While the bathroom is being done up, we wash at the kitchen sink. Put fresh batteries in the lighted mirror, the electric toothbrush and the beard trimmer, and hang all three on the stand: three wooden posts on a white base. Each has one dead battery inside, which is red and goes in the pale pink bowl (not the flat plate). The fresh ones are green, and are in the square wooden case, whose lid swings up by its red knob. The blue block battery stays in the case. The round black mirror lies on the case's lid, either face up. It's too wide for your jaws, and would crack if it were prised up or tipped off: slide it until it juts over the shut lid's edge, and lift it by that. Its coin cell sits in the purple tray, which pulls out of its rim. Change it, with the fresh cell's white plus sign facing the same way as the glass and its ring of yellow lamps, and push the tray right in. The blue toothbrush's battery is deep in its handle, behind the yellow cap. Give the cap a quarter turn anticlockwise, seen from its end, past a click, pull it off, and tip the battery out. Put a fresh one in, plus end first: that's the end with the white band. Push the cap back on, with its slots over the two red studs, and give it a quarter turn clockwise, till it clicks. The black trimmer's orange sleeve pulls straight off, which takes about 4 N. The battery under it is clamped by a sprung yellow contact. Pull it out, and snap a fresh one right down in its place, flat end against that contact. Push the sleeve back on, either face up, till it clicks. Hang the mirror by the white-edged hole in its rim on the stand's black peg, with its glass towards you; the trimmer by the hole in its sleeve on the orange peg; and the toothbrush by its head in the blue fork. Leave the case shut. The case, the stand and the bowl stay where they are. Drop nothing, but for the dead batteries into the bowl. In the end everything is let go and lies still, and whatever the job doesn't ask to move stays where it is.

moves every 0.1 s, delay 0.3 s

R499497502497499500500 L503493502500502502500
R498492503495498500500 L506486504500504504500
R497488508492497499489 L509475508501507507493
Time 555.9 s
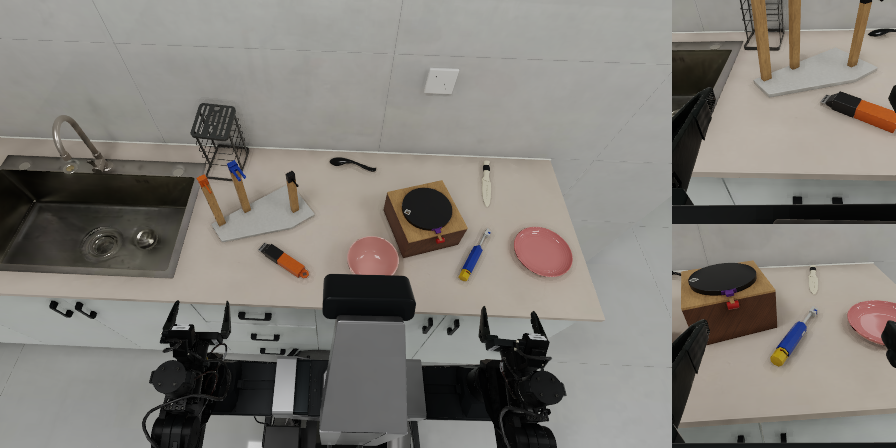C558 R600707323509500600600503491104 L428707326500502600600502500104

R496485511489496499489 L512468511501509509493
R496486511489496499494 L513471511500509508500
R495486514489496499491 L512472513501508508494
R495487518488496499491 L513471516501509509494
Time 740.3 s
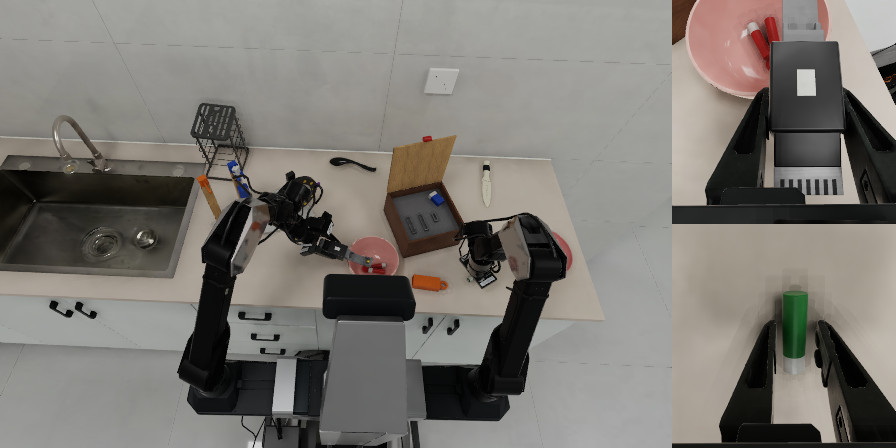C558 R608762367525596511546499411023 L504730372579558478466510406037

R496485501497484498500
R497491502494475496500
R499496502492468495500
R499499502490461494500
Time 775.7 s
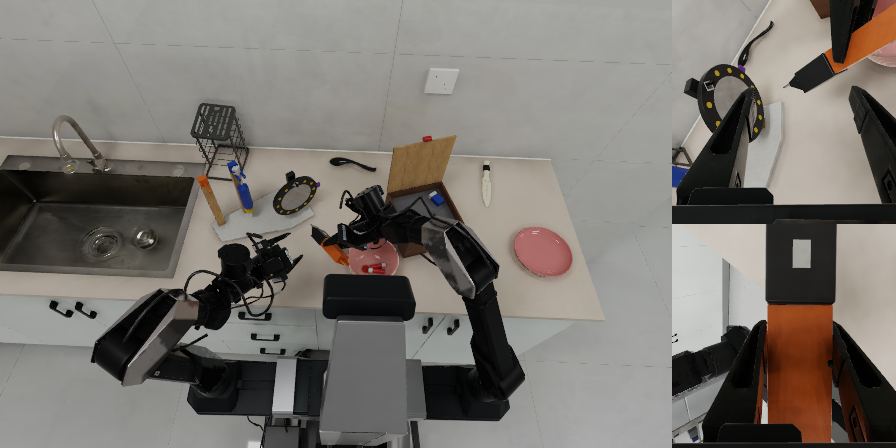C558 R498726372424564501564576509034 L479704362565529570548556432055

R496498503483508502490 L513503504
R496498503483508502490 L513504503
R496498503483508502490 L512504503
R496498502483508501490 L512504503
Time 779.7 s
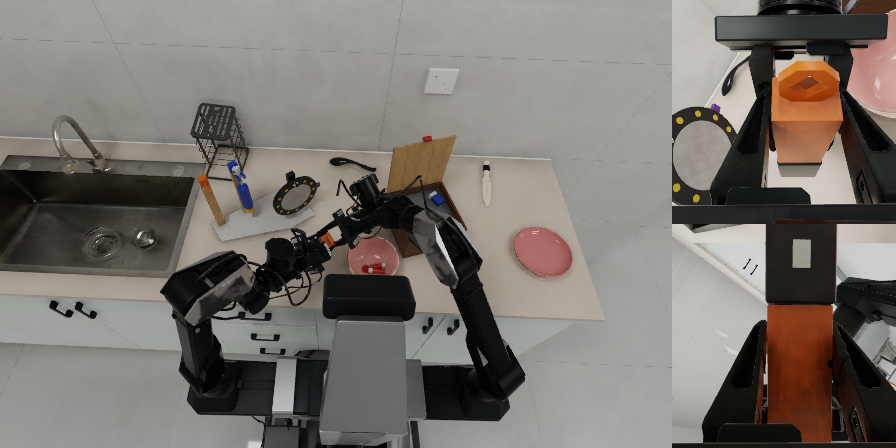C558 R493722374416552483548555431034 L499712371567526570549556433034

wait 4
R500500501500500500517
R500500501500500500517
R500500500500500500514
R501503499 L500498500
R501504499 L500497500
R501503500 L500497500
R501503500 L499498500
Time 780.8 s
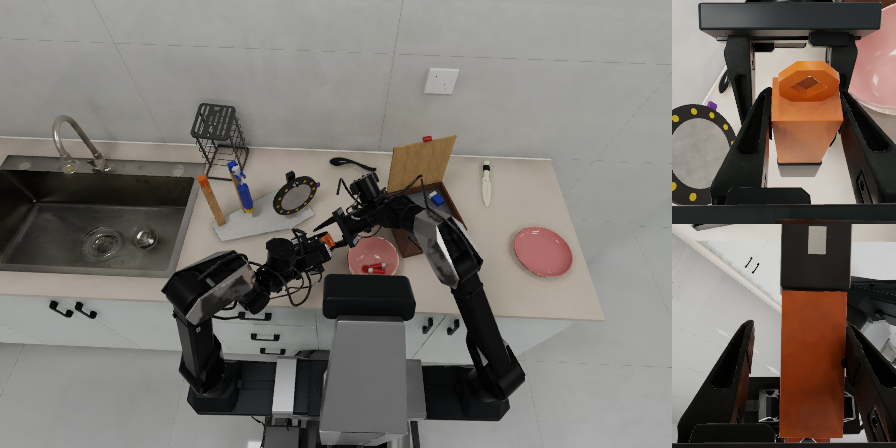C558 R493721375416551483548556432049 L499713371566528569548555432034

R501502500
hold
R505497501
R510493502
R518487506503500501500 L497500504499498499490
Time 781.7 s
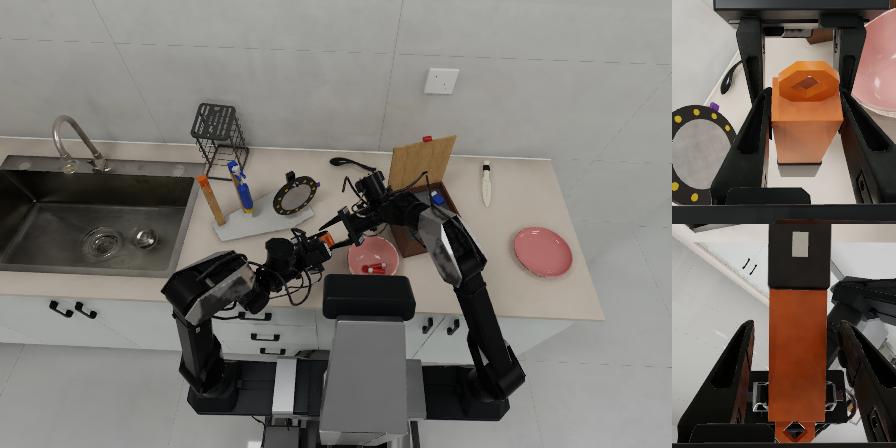C558 R499718376416553484548557434049 L498713372565527571550554433034

R511494515519500499500 L474503524494483496490
R511494516519500498500 L472503524494482496490
R512493516519500498500 L472503523495482495490
R512492517520500498500 L470502521495482495490
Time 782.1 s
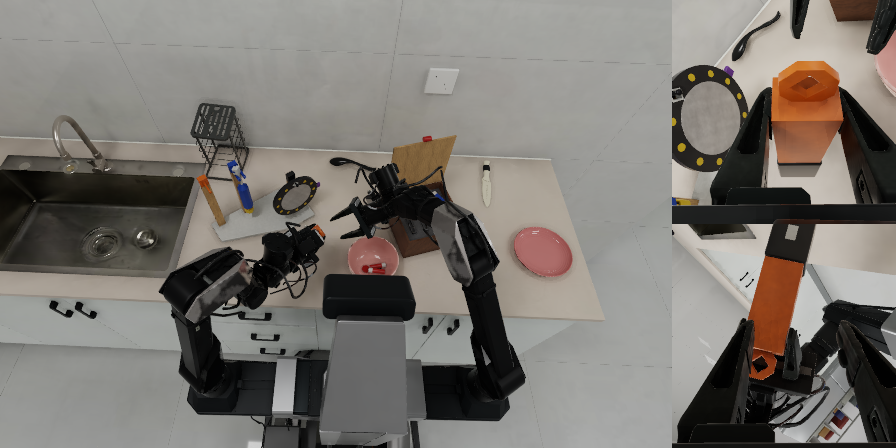C558 R505716382418556496550570448049 L489714380551531581567545441034

R513492516520501497500 L469504520495482495490
R513491515519501496500 L469503519496482495490
R514490515519500496500 L469502518497482495490
R514489516519500496500 L468503516496482495490
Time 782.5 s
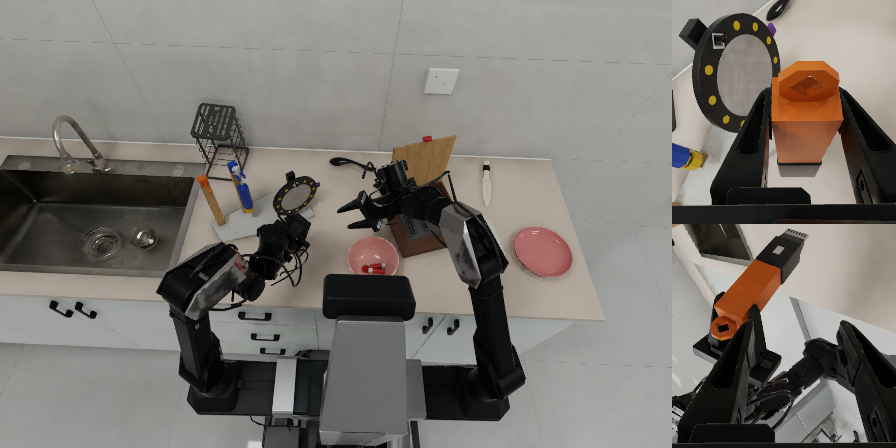C558 R510714389420559512554578469049 L478715388532534588583536456034

R515490516519501495500 L467503515496482495490
R516489515519501494500 L466501514498482494490
R516488514519501494500 L465501513499481494490
R517487514518501494500 L465502510498481495490
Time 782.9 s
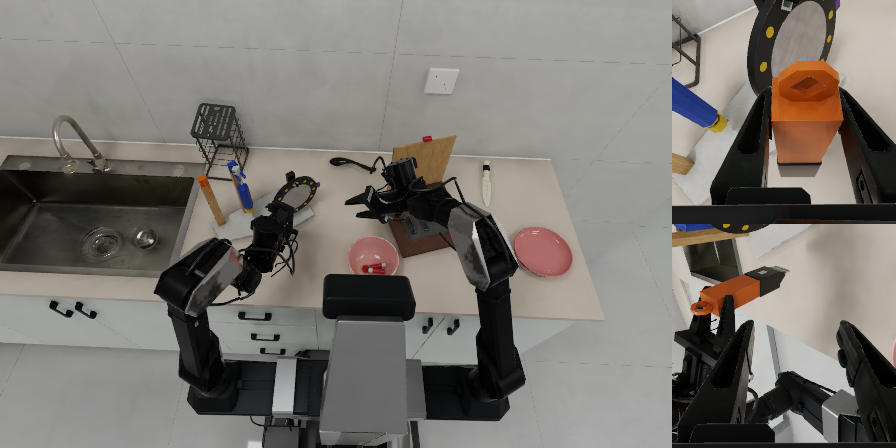C558 R515711395425560528560580490049 L465716394512537592594527477034

R518487513518501494500 L465502509498482495490
R519486513518502493500 L465500508499482495490
R519486512518502492500 L464499507500481495490
R519485512518502492500 L464499505501481495490
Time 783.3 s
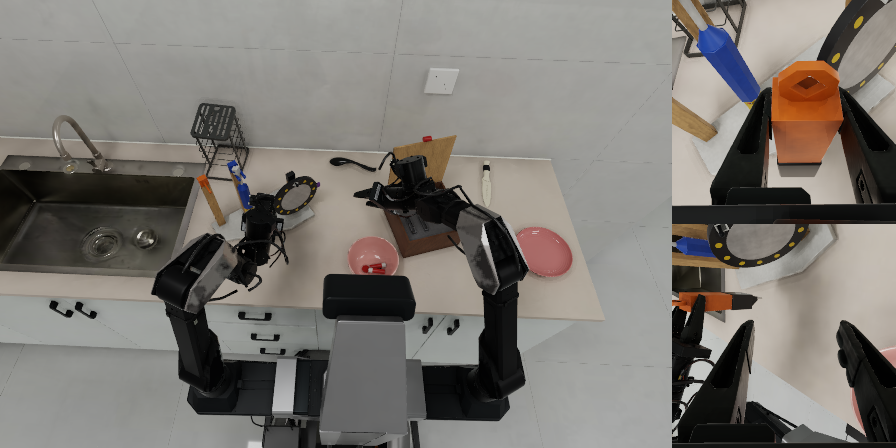C558 R522708400431558543567573509049 L452716398492538592598518501034

R520485512517503491500 L464499504501481496490
R521484511516503491500 L464499502501481496490
R521483510517503491500 L465499501502481496490
R525483514517504490500 L466499499502482496490
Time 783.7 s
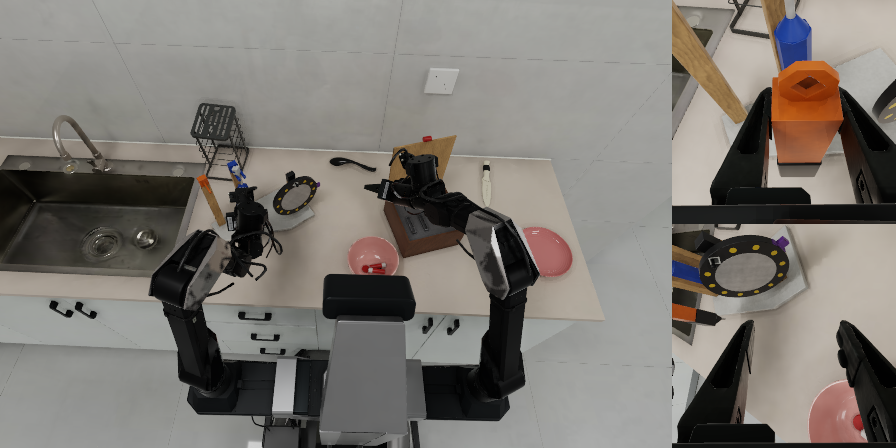C558 R530704405440554559577560523049 L438715400471538588596510527034

R528483518516504489500 L468499499502483497490
R518488513509503494500 L480500500501490499490
R518490515507503495500 L489501500500495499490
R523489520509503492500 L491501500500496499490
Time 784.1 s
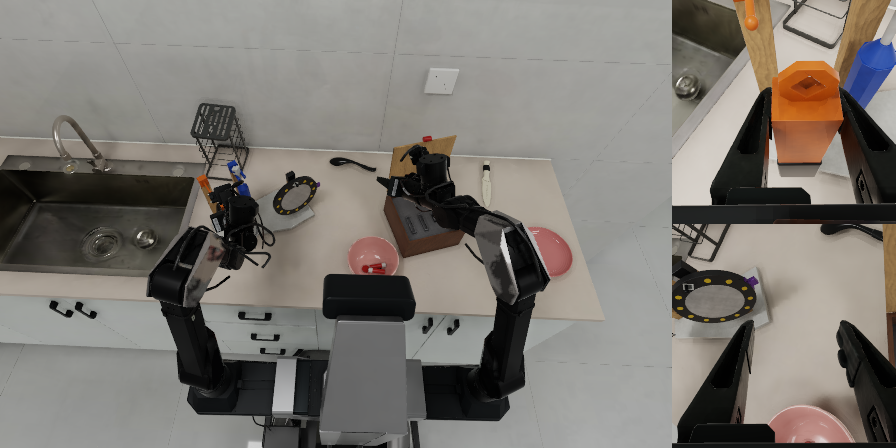C558 R539698411451548573586540532049 L425714399452537580586502551034

R524488521510503492500 L491501500500495500490
R526490522509504492495 L494500500500497500490
R527489522509504491495 L498502500
R527488521509504492500 L498502500
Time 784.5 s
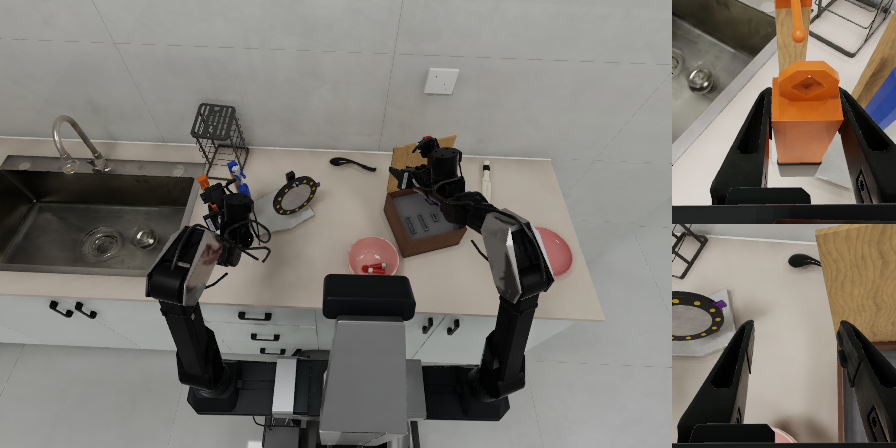C558 R547694417458544579590529532049 L421714399448537577583500556034

R524490518507503493500 L499502500
R520492514506503493500 L499502500
R517493511505503494500
R513495509504502496500
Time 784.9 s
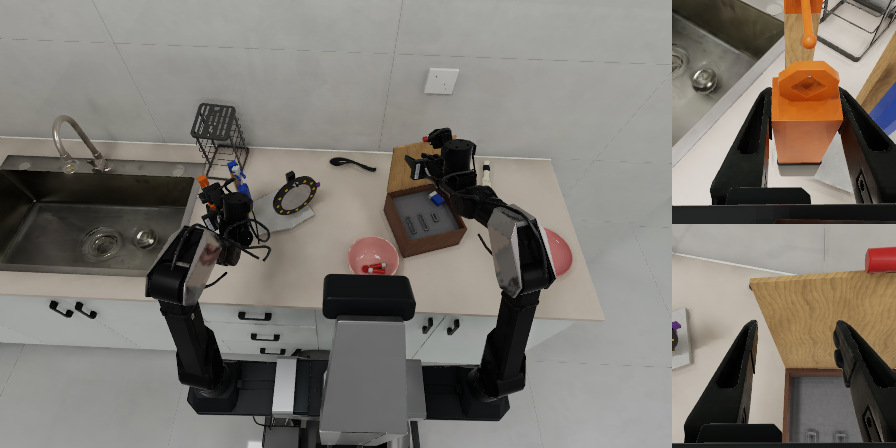C558 R557691424466539585594514531045 L421714399448537577583500556034

R511495508504502497500
R509496506503501497500
R507496505502501497500
R507496505502501498500
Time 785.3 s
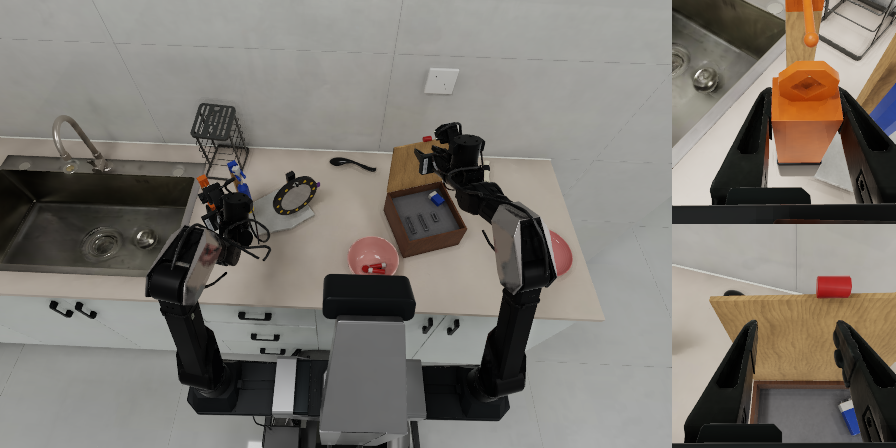C558 R563689427471537588596506529045 L421714399447537576583501556034

R506496505502501498500
R507497505502501498500
R506497504502501498500
R504498502
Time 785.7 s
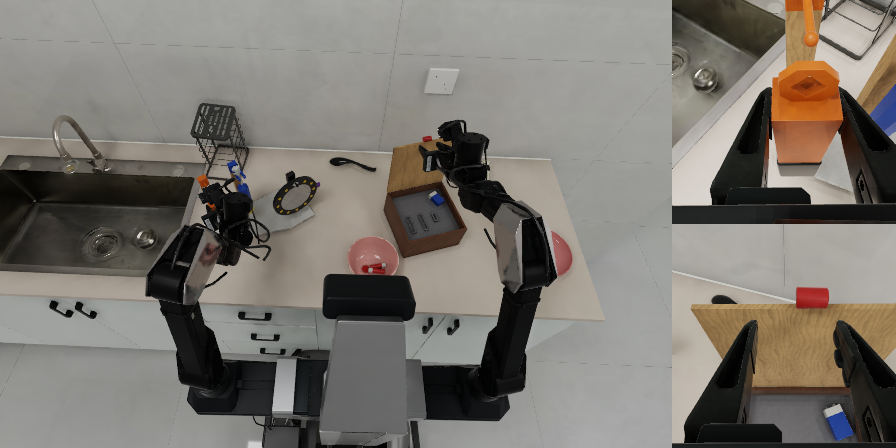C558 R565688429473536589596502528045 L421714399447537576583501556034

R501498501
R500498501
R500498501
R500498501
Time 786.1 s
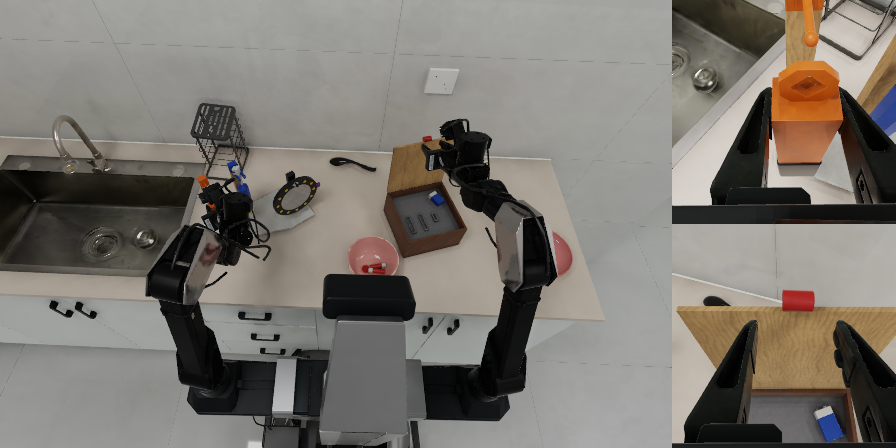C558 R567688430474536590596501527045 L421714399447537576583501556034

hold
hold
hold
hold
R498501503 L500499501
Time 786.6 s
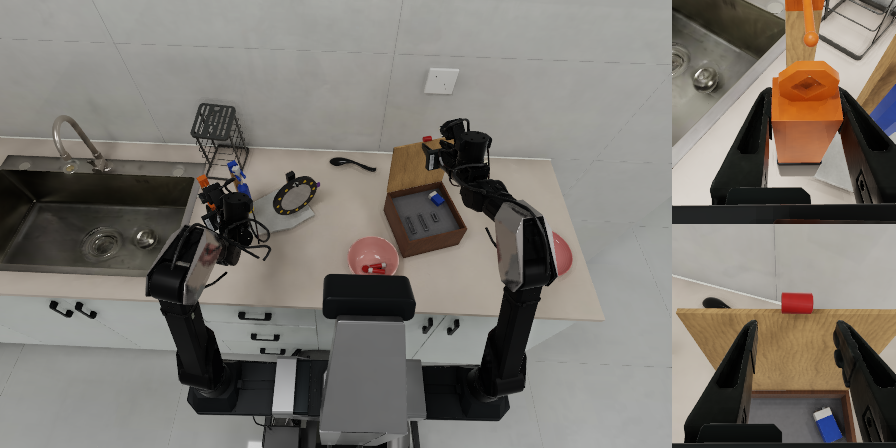C558 R567687430475535590596500527045 L421714399447537576583501556034

R497503506 L500499502
R495505512 L499499504
R494508516500500499500 L499499505
R494509517 L498499506
R494510515 L497499507
R495507510 L495499508
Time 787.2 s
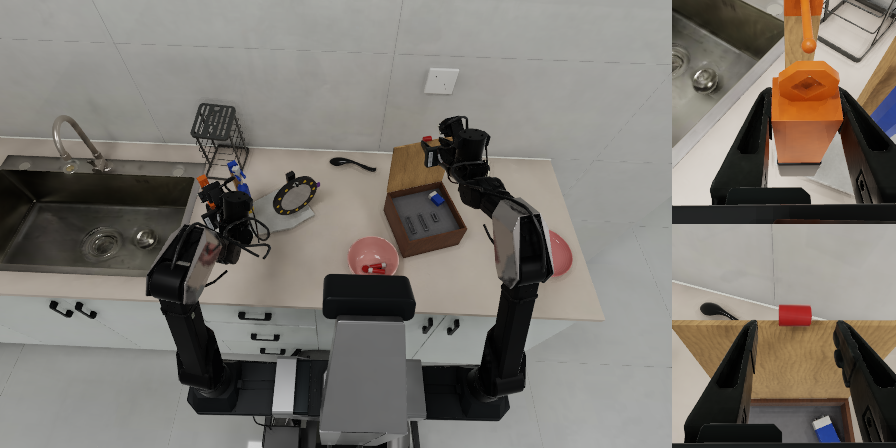C558 R566687434475534591597500526045 L421714400447537576582501557034

R496505506 L494500508
R498503502499500500460 L494500508
R498502500499500500460 L494500508
R498501499499500500469 L496500506
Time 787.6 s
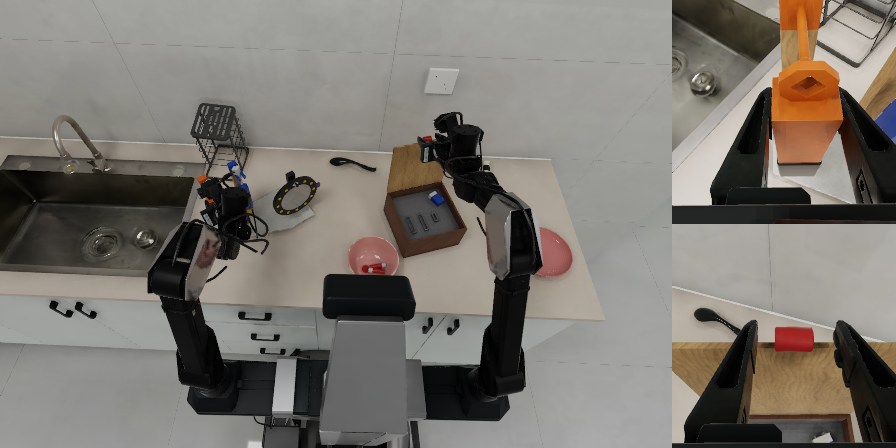C558 R565690439476534591597499526045 L419713403447537576582500557034

R500501500500500500479 L496500506
R501501500500500500479 L496500506
R500500500500500500479 L495499506
L496499505
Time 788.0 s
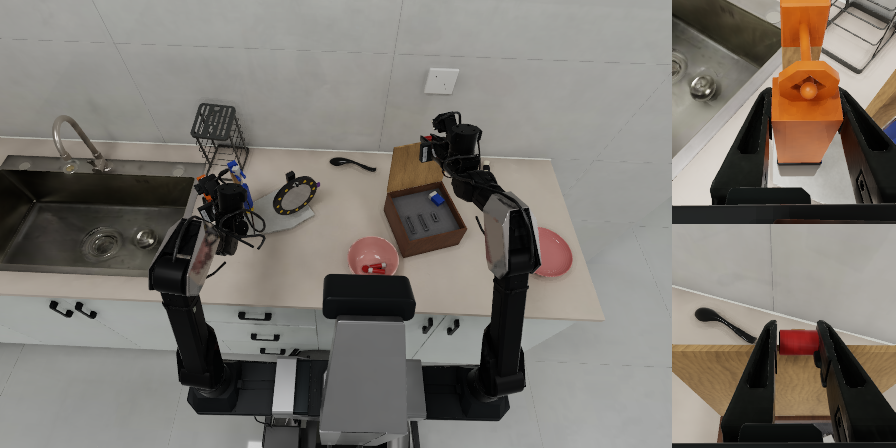C558 R565690439475535591596499526022 L417714406447537576582500557034

L497499504
L499500502
hold
hold
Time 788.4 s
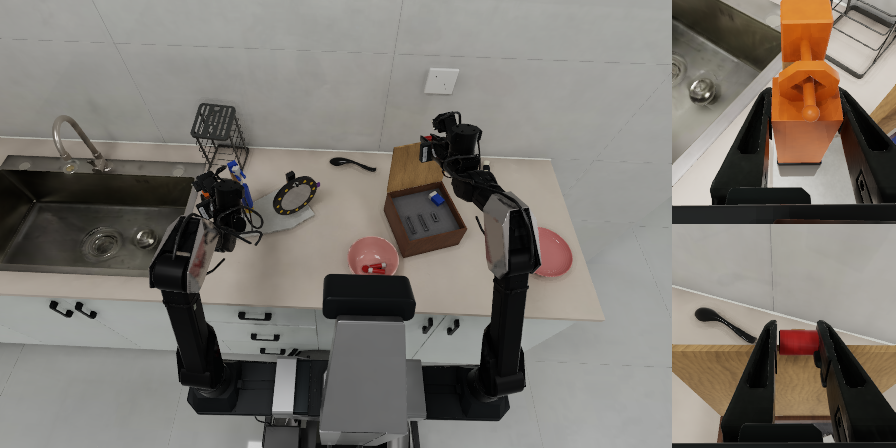C558 R565690439475535591596499526022 L416713408447537576582500557034

hold
R503499494
R506499488498500500490 L500501500
R509500475496500500490 L500502500501500501490
R510501465495500500490 L501502500502500502490
R508501472497500499490 L501503499
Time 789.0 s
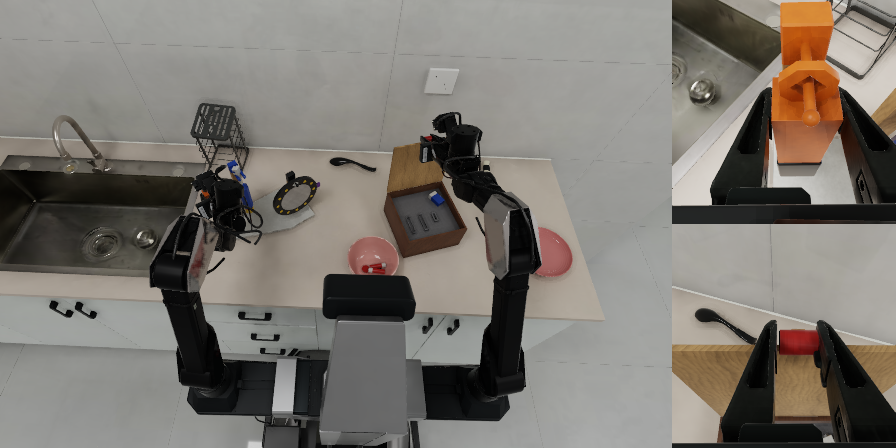C558 R565690438475535591596499526022 L416714408447537576582501557034

R508504472497499499490 L501504498
R508506468497499500490 L501502499
R508507469496500500490 L500501499
R508511470496500499490
